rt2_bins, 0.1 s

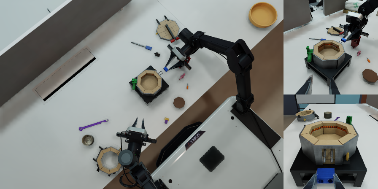R 405 -149 102, 5 98 -20, 100 -5 0, 23. L 292 155 227, 58 -79 -21, -81 -59 -2, 24. Camera 204 200 1200, 17 -13 -98, -69 -73 -2

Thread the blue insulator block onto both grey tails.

0 128 128 128 128 128 128 218 128 128 128 128 128 128 184
